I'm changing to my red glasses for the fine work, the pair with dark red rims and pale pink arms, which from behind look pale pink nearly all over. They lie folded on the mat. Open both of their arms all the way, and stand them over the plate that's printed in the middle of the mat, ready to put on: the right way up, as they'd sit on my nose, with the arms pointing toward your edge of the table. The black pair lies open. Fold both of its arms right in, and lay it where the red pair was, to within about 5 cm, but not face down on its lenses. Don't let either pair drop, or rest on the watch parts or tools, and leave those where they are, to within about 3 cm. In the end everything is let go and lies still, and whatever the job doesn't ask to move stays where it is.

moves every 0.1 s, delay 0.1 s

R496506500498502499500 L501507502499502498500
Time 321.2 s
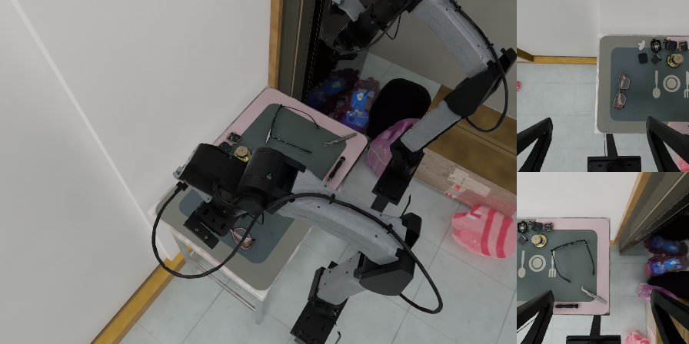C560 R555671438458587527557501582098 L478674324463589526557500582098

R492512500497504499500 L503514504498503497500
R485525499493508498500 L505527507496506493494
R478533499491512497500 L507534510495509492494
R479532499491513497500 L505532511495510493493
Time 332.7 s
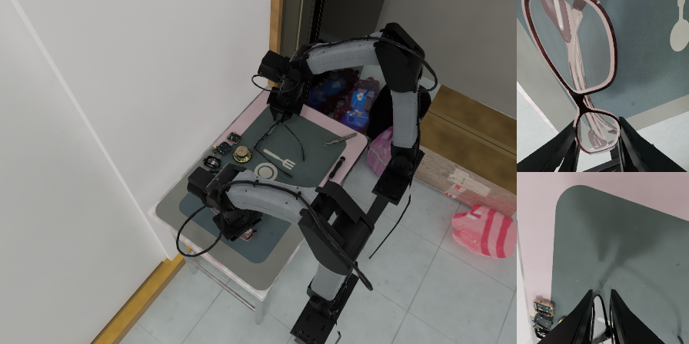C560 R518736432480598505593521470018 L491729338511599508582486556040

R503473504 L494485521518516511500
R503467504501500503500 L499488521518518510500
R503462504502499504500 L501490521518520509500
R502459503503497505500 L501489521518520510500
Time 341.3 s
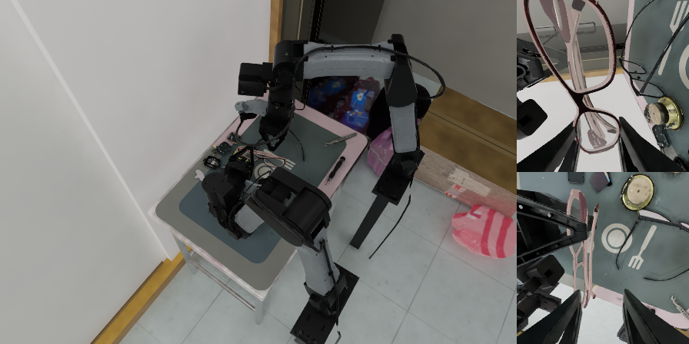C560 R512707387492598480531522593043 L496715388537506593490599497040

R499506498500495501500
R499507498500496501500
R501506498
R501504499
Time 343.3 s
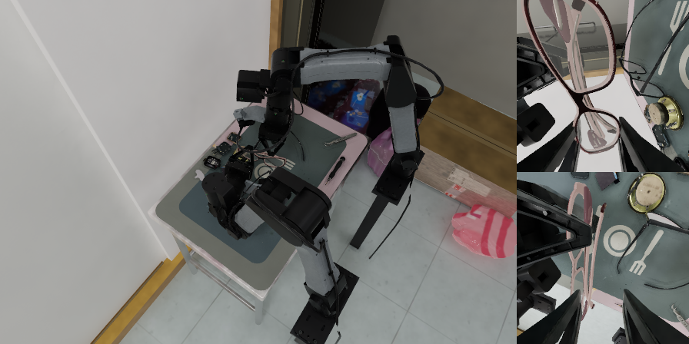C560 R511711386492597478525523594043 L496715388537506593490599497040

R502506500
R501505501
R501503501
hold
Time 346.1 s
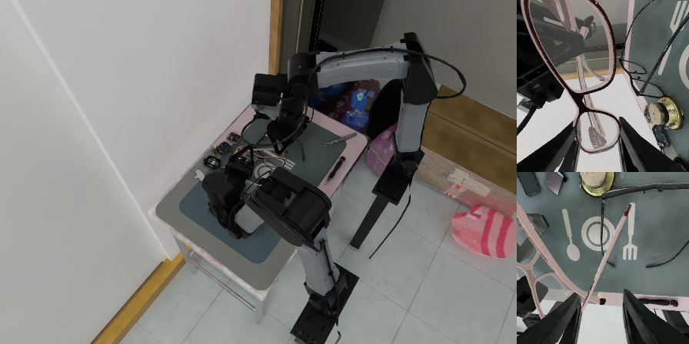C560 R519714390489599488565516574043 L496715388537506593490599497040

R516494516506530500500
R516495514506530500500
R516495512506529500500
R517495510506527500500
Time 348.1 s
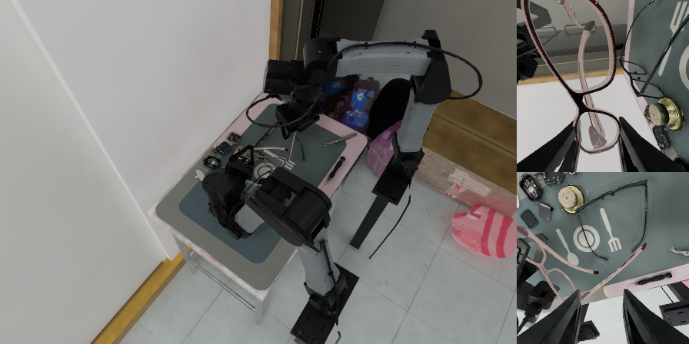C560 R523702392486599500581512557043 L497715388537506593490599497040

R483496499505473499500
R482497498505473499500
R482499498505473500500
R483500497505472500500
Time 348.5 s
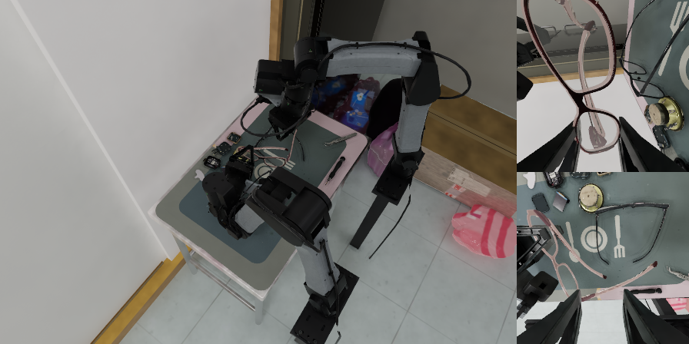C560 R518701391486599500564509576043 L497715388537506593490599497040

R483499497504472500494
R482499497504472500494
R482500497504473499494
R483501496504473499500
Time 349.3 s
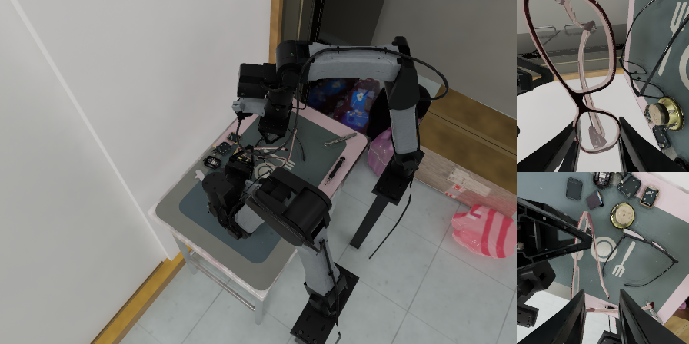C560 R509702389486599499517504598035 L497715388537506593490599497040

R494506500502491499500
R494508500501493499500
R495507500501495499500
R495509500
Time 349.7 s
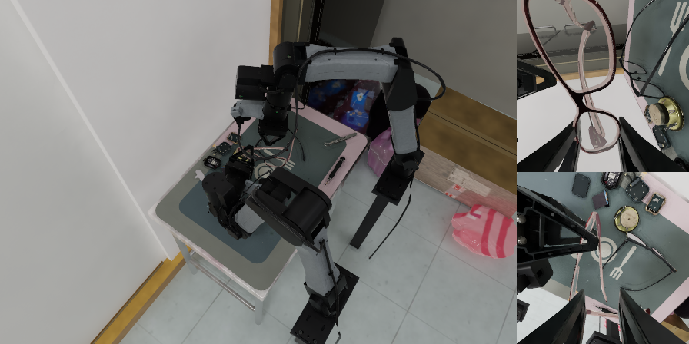C560 R508703389487599498508503600035 L497715388537506593490599497040

R496512500
R498513500
R500511500
R500508501
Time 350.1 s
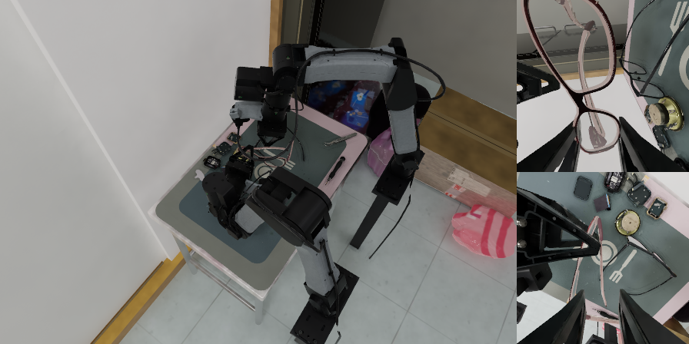C560 R507704389486599498506503600035 L497715388537506593490599497040

R499507500
R499507500
R499507500
R499507500
R499507500
R499507501
R499507501
R499505500
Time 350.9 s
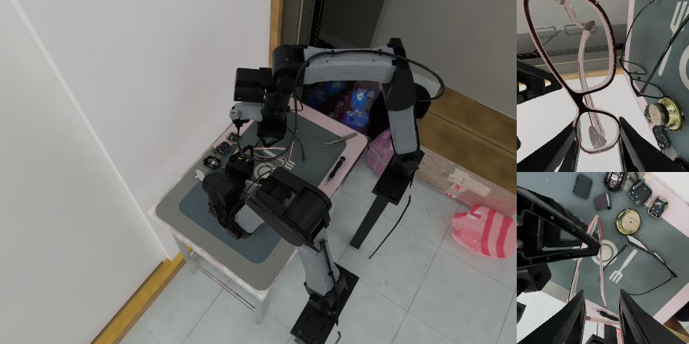C560 R507705389487599498505503600035 L497715388537506593490599497040

R500504500
R499503501
R500503501
R500503501
R499503501
R499503501
R500503501
R500503501
R499503501
R500503501
R499507500
R499511500
R499518500501501499500
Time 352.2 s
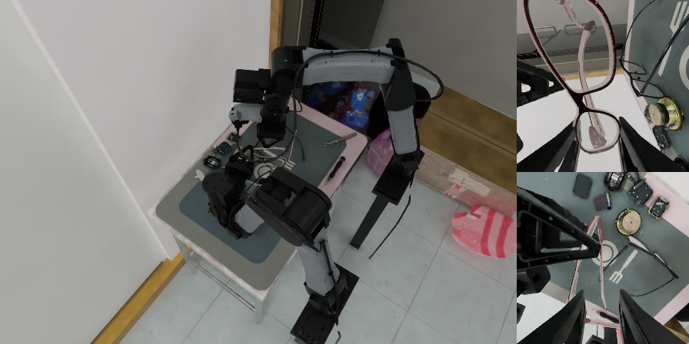C560 R507706389487599498505503600035 L497715388537506593490599497040

R500522500
R500520501501499500500
R500515503501497501500
R499507507500491502500
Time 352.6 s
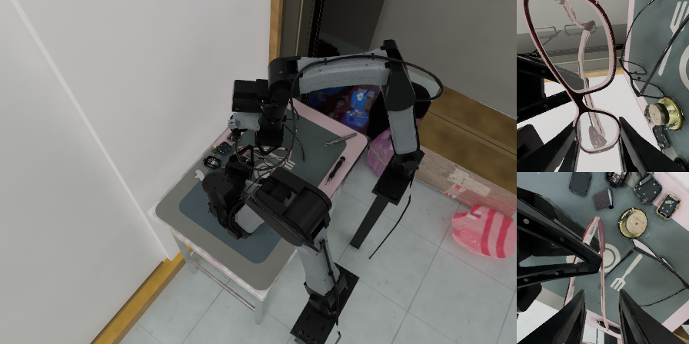C560 R506714388487599498504503600035 L497715388537506593490599497040

R499500511499485504500
R497496514498480506500
R497494517497478507500
R496491517497476508500
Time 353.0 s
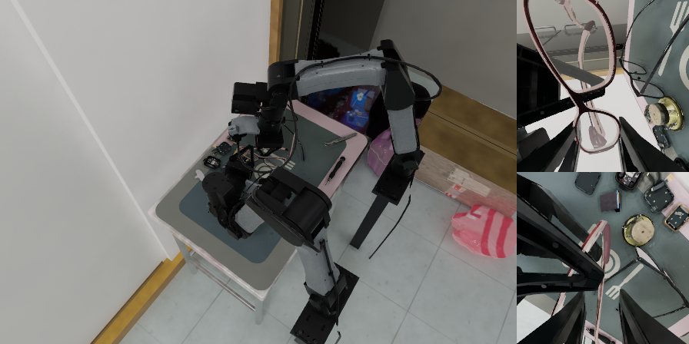C560 R505717390486599494490504599035 L497715388537506593490599497040

R496489515496474508500
R495489513495474508500
R493490512495474509500
R490490511495474509494
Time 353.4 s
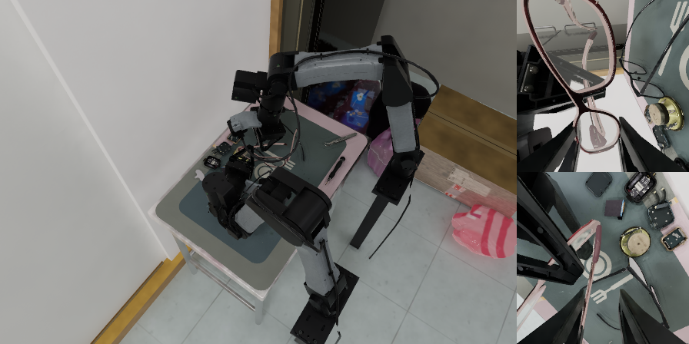C560 R504717394484598486466508594035 L497715388537506593490599497040

R487491510494473509494
R485493510494473508488
R486496510493474507489
R486496508493474507488
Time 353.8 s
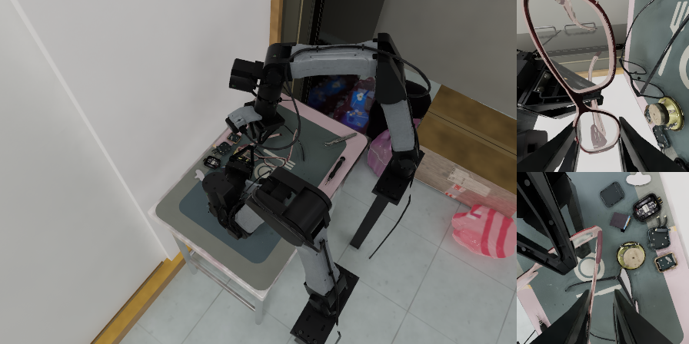C560 R501716397482595476443510582022 L497715388537506593490599497040

R486495507493476507491
R488494506494481507495
R488494505494483507495
R489494506494484506500
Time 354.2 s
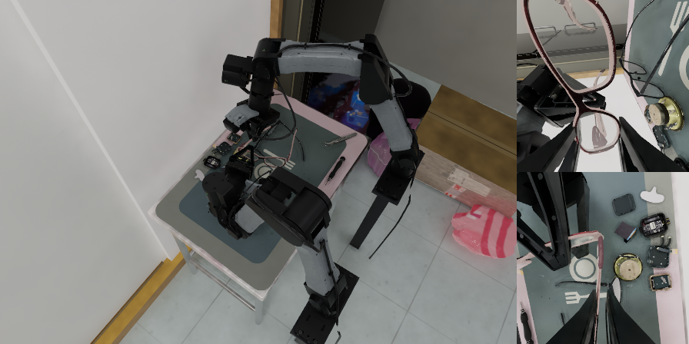C560 R498717398485593466426512566009 L497715388537506593490599497040

R488495506495485506500
R489496506495487506496
R491496505495488505500
R493496504496492504500
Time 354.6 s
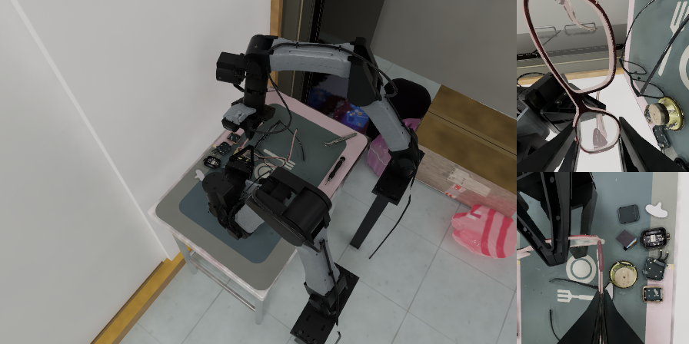C560 R496717399489591460416512552002 L497715388537506593490599497040

R495495503496496504500
R496495503497499503500
R497495503496499502504
R496495503496500502500
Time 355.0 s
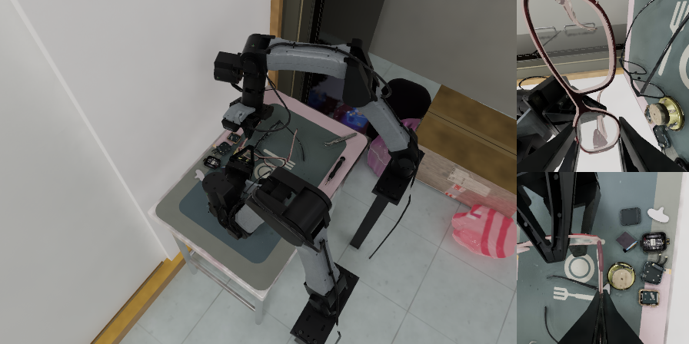C560 R495717400489591460414512549002 L497715388537506593489599498040

R496495502497500502500
R497495502497501502500
R497495502497501502500
R497495502497501502500
R498495502496501502500
R498495502496501502500
R497495502497501502500
R498496502497501502500
R498496502497501502500
R498496502497501501500
R498496502497501501500
R498496502497501502500
R497496502497501502500 L500500500500500500514
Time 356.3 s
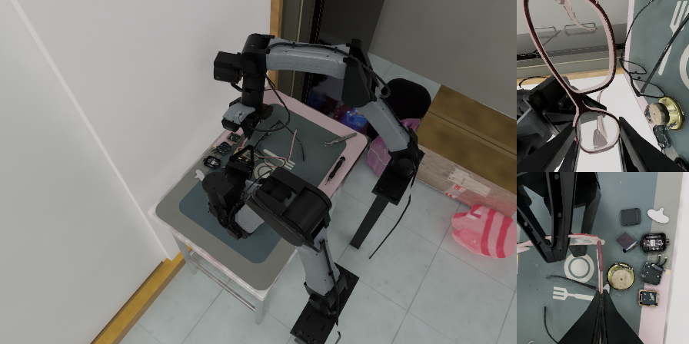C560 R495717400490591459413512548002 L497715388537506593490599498040

R498496502497501502500 L500500500500500500513
R498496502497501501500 L500501500500500501508
R499497503
R498497504
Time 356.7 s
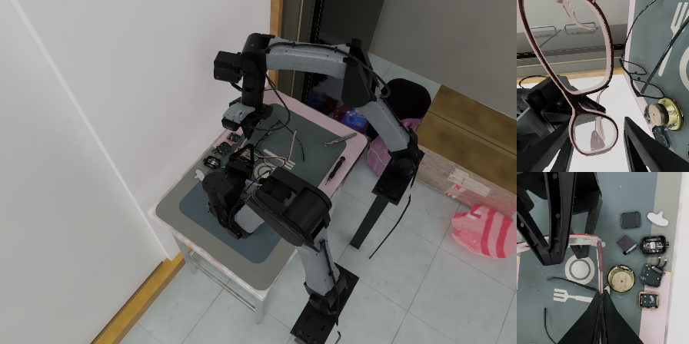C560 R495716399489590457413512548002 L497715388537506593491600497051

R498497505
R498497505 L500500500500500502512
R498498505 L500500500500500502512
R498498505 L499499500501500503506
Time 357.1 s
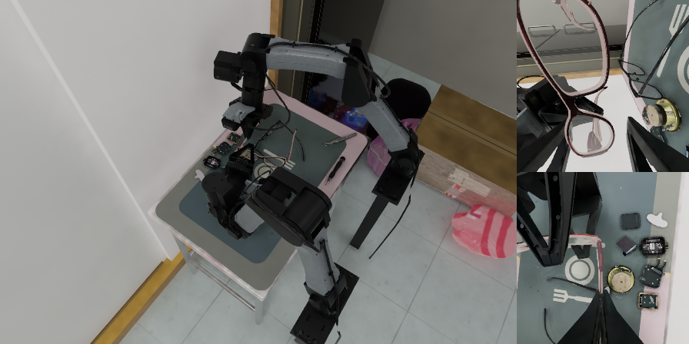C560 R495716399488590457413512548002 L497716388537507593492600496060

R499499504 L499497500502500503500
R500499502 L499498500502500503500
R500500502 L500498500
R501500505
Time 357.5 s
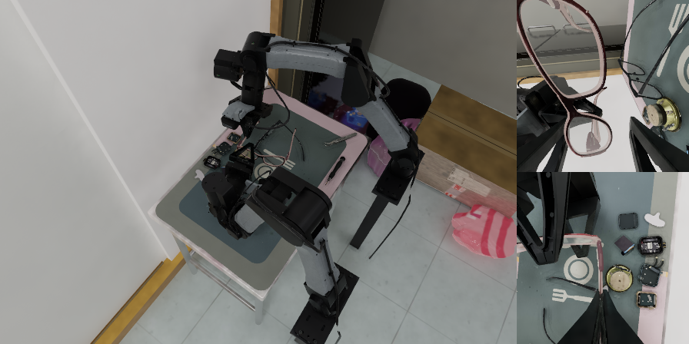C560 R495716400488590457413511548002 L497716388537507593491600496063

R502500507
R505499514
R508499520
R515499526500506500500
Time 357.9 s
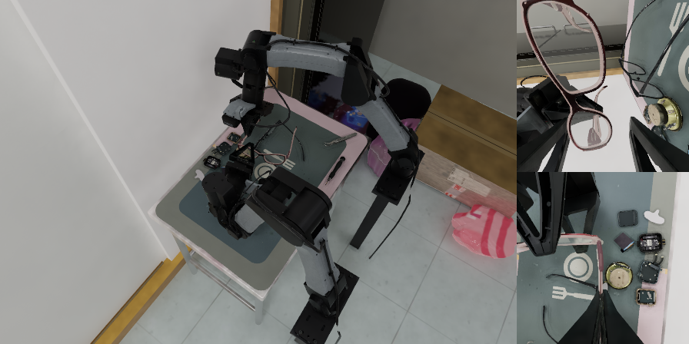C560 R496716403488589457413512549002 L497715388537506593490599497063

R521498528500510501500
R532496527500515500500 L500501501498500499500
R536485526501519502500 L500501502497499497500
R528479519502517503500 L499499503498498498500
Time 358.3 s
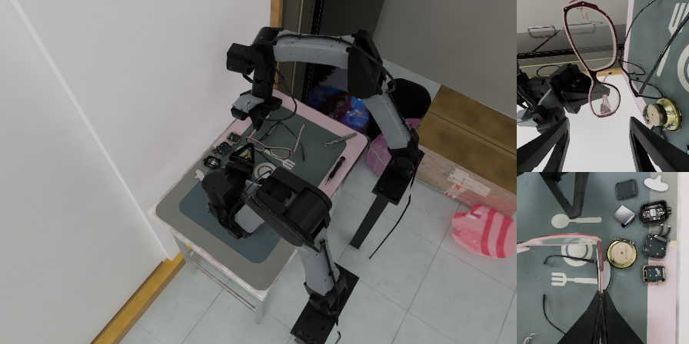C560 R503720411486589457419514557002 L497716388537507593491600496063

R529481519501519502500 L498497506496496495500
R532487521501520500500 L498498509492495491500
R529491517500518499500 L499498509492495491500
R531489519501520500500 L498495512492494490500
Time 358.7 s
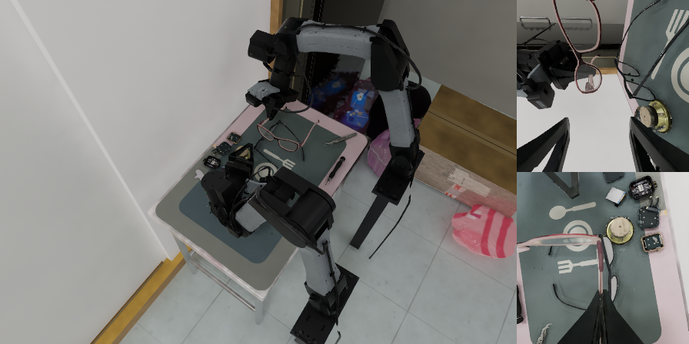C560 R512717418477589461430513571002 L497717389535511593498599489063

R534489519501523500500 L497496514490492487500
R528490514501518500500 L498497512492494489500
R528490515501520500500 L497496512490492489500
R530492514501522499500 L497498512488491487500
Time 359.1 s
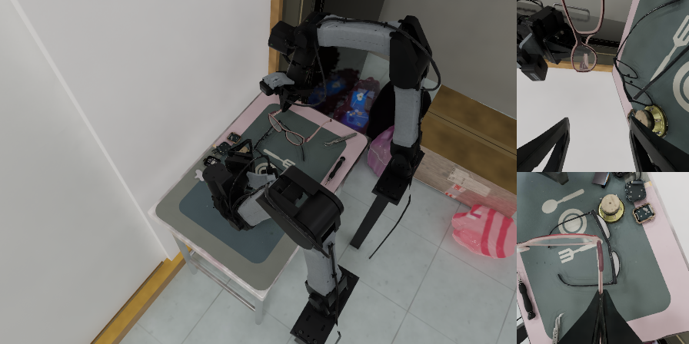C560 R521715423470589466445512582002 L497718391531517594510597479063

R538493515501526498500 L499496514486490486500
R539491518502528499500 L498496515486489486500
R539491517502529499500 L497496515485488486500
R539493516501529499500 L497497515485488486500
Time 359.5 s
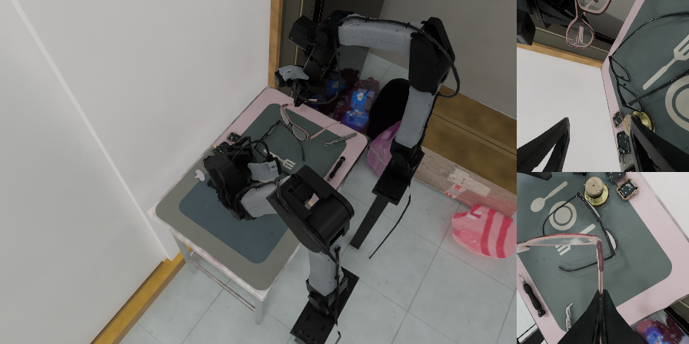C560 R531714428463589475466512593002 L498719394526529592527589464063

R537495513501529499500 L498496514484487487500
R536496511501529498500 L498496513484487488500
R533497508501529498500 L499495512484486489496
R532498506501530498500 L498495512484486490500
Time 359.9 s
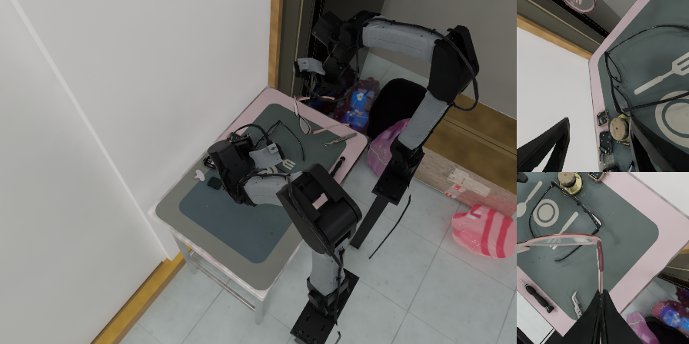C560 R542713432458590486492512599002 L498720398522544587544575451062

R531499505500530498500 L499495511484486490500
R532499505500531498500 L499494511484486491500
R531500505500531499500 L500494510483485492500
R530500504501531499500 L501495509482485493500
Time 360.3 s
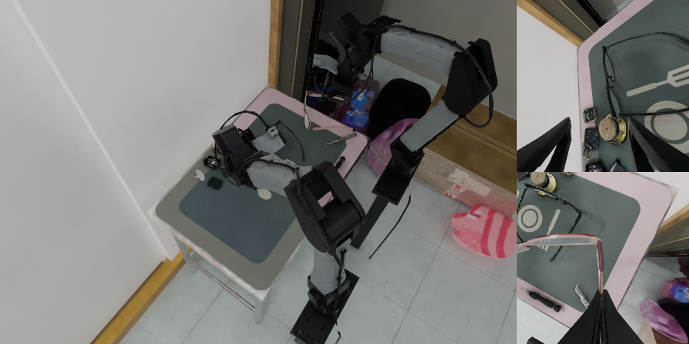C560 R551712432457590498519511597002 L500721400517559579558559443060

R528503502501531499500 L501496508482485494495
R526506501501531498500 L500499508482485495495
R523510499500530498500 L500503507481484496500
R520511498500530498500 L501507506479484496500
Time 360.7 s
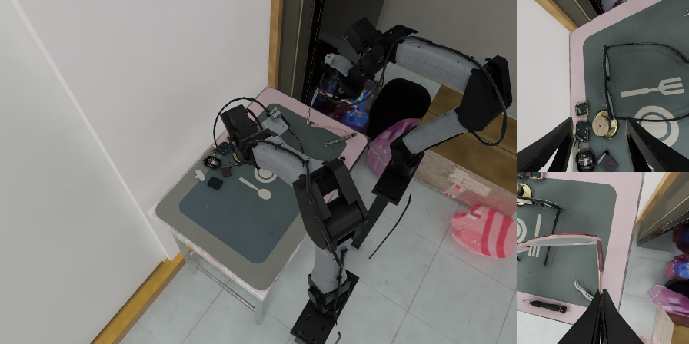C560 R558713432458590510545511589002 L502717401512573567568544441056

R517510499500525498500 L501509504478484497500
R513507499501520499500 L501507505479484499500
R509505501501514499500 L500510506483486500495
R506503500501509499500 L499513507486488501495
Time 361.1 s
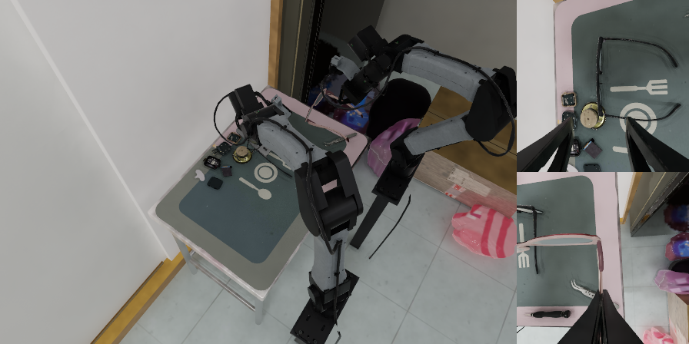C560 R563715431462591518563511577002 L504718402506586550576528442054

R504502501502506499500 L498517506490491500494
R503501500502504499500 L498517506494494500500
R504501500502503499500 L499516505496496499500
R504501501502503499500 L500515506497498499500
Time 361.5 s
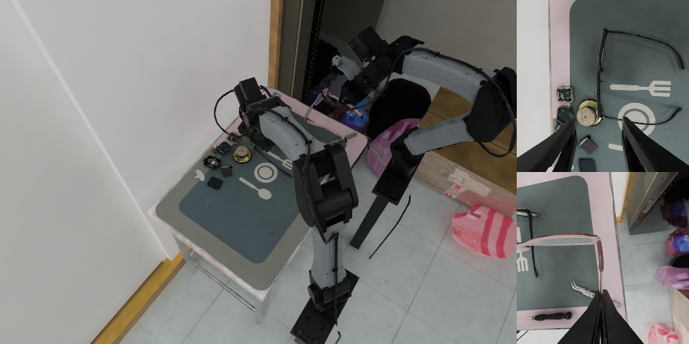C560 R563716431463591519566511574002 L503720403502590543580524446048

R503501501502502499500 L501515507
R503501501502502499500 L502515508
R503501501502502499500 L502512506
R503501501502502499500 L503511505
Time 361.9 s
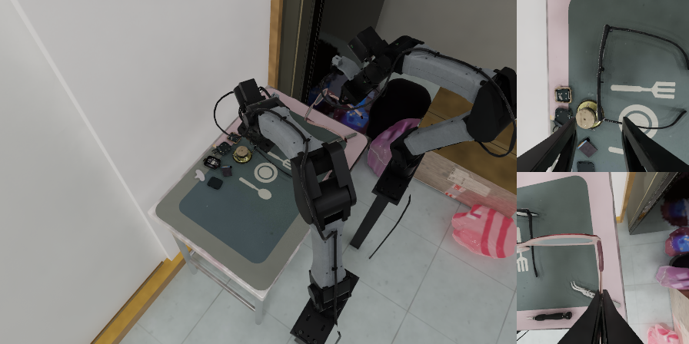C560 R563716431463591519566511574002 L503722404501591542581524446048

R503501500502502499500 L502510504
R503501500502502500500 L503510503
R502501500 L503510503
L502510503
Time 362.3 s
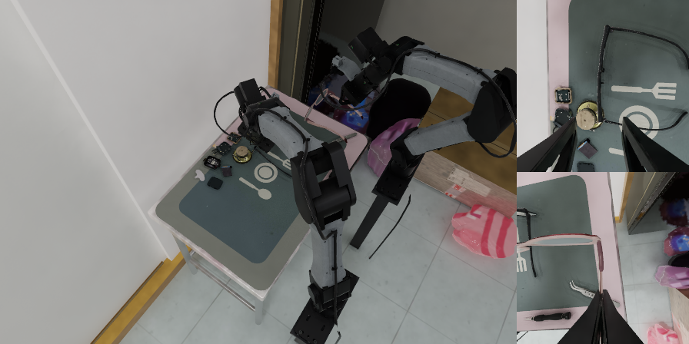C560 R563716431463591520567510574002 L503723404501590543581524446048

L502510503
L502510503
L503510503
L503510503
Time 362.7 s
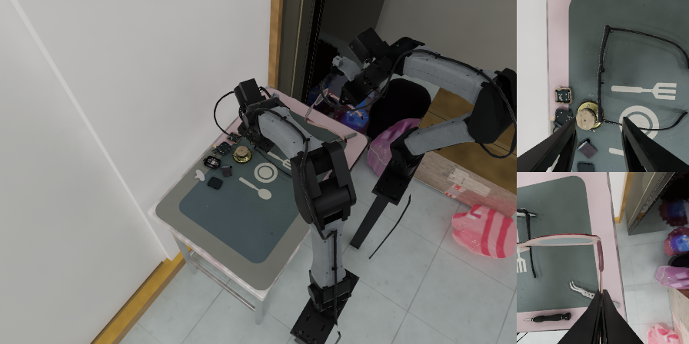C560 R563716431463591521567510573002 L503723404501591542581524446048

L502508503
L501505502
L501505502
L501505502
L501505502
L501505502
L501504502
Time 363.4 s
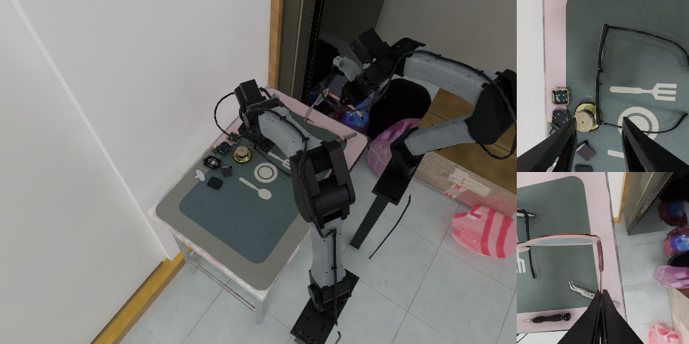C560 R564716431463591521567510573002 L503724404502591541581523446048

L501502502
L500499502
L499498502
L499498502
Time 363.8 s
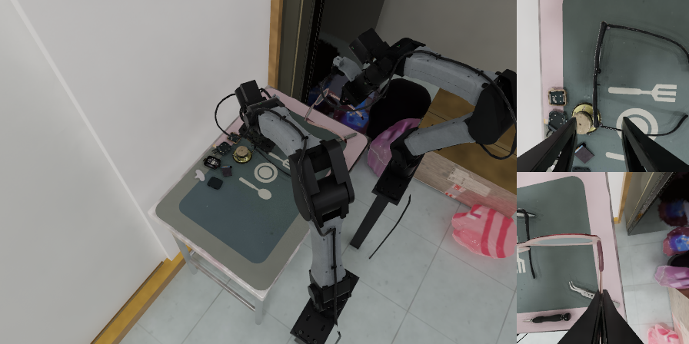C560 R564716431463591521567510573002 L504725405502591541581522446048

hold
hold
hold
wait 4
L501503503
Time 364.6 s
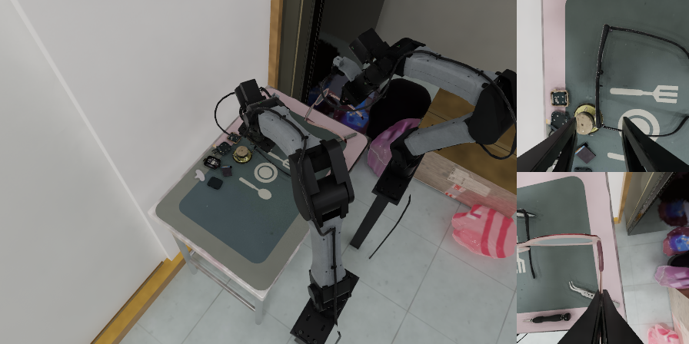C560 R564716431463591521567510573002 L504725405502591541581523446048

L501506507498500499500
L501512511497500498495
L501515511497500498495
L502516507497499498500
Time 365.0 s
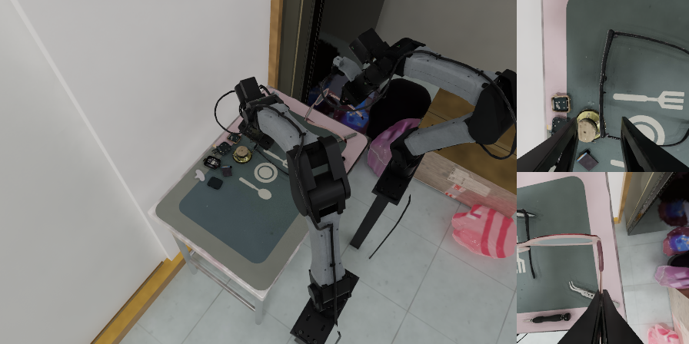C560 R564716431463591521567510573002 L503727408502592540581522446045

L502514505498499499492
L501510504499500499494
L500508505
L500507505
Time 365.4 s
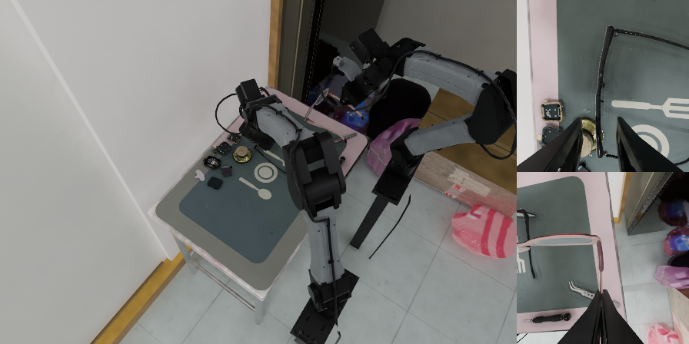C560 R564716431463591521567510573002 L504732410504593537582519446037

L500506504
L501506504501500500495
L501507504501500500495
L501506501500500500488
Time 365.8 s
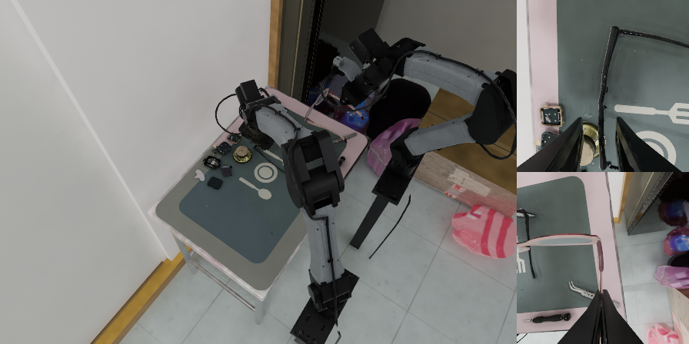C560 R564716431463591521567510573002 L504734412503592539582520446034

L502506498499500499488
L501505498499500500492
L501505498
L501505498
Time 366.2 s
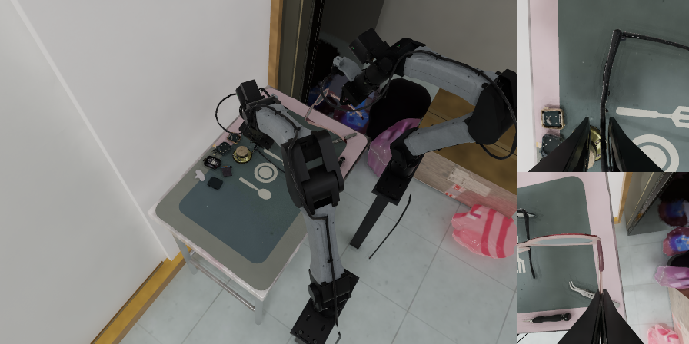C560 R564716431463591521567510573002 L504734412503592539582520446021

L502505497
L502505497
L502505497499500499494
L501505497499500499494
L501505497499500499491
L501505497499500499494
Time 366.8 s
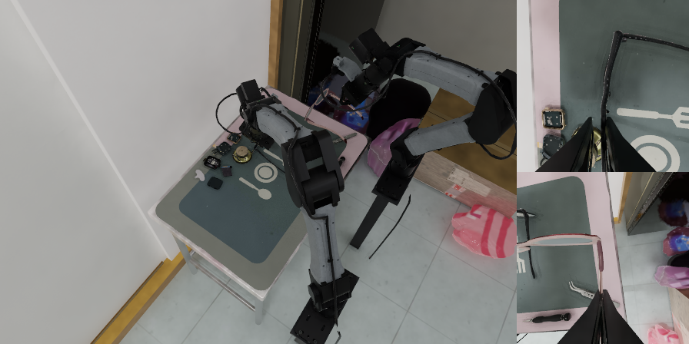C560 R564716431463591521567510573002 L504734413503592539581521446014

L501505497
L501505497
L502505497
L501505497
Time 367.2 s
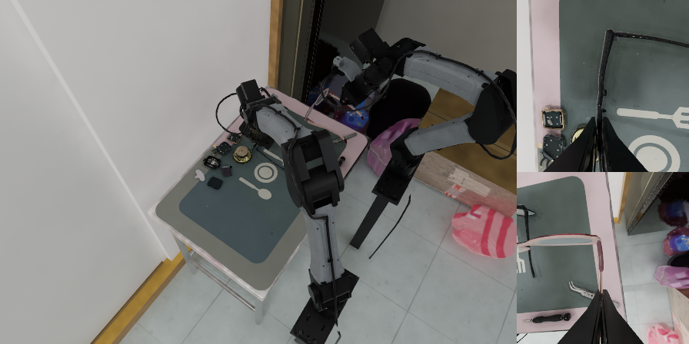C560 R564716431463591521567510573002 L504734413503592539581521446009

L502505496499500499495
L502505496499500499495
L502505496498500499495
L502505495
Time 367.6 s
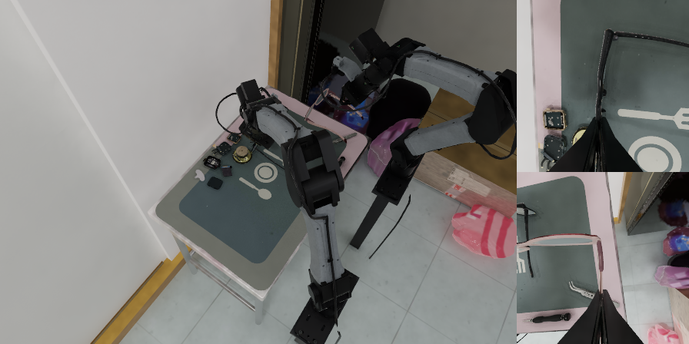C560 R564716431463591521567510573002 L504734413503592540581521446005

L502505496
L502505495498500499504
L502505495
L502505495
L502505495
L502505495
L502505496
L502504496
L502504496
L502504496
L502504496
L502504496
L502504496
L502504496
L502504496
L501504496
L502501496
L502499496
L503489495
L504480495
L503466494
L501453496503499501500
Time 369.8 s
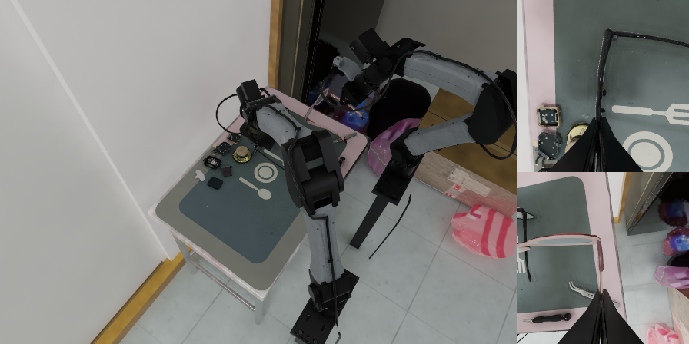C560 R564716431463591521567510573002 L505734410505593535582517445005

L493443494506497503500
L484434493510494504500
L481435497512494505500
L474441490512491505500
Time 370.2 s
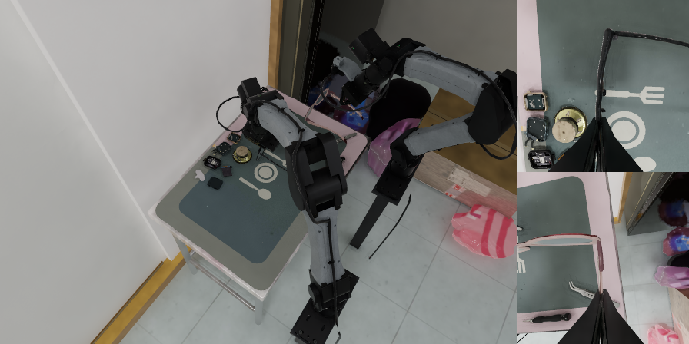C560 R564716431463591521567510573002 L507728404507595529583510446005

L471450482510489504500
L471457475508488503500
L473465467506487502500
L475472464505486502500
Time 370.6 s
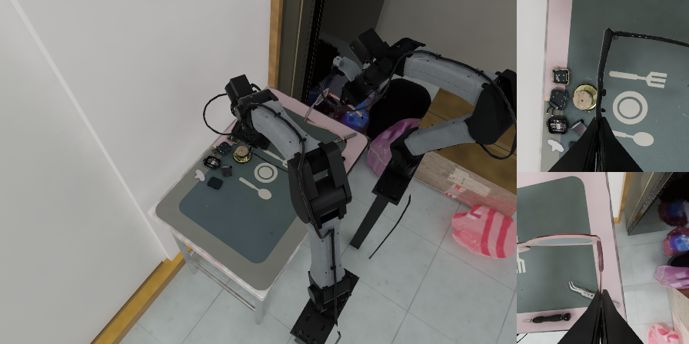C560 R564716431463591521567510573002 L498718396502594535589514457005

L477476463505486502500
R497500498 L476477463505486502500
R494501495 L475477463506485503500
R493502494 L475478463506485503500
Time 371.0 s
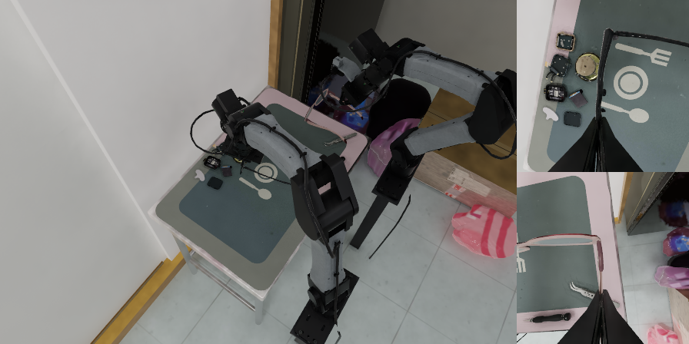C560 R563716431463591521567510574002 L493717385499594533594512469005

R488504489 L475478463506485503500
R483506485 L475478464506485504500
R481506483499504500500 L475479465506485504500
R480508483499506499500 L476480464506486504500
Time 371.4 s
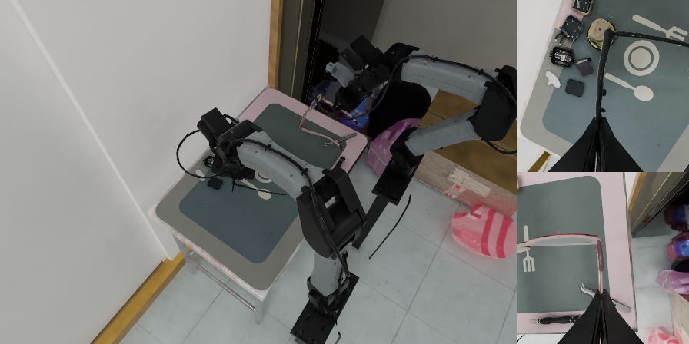C560 R557717426462590521563509577002 L486716371495594532598510485005

R477510482499506498500 L475481463506485504500
R479511483498507498500 L478482468505487504500
R478511482499508498500 L481485474505488504500
R475511481499508499500 L484489478505489504500
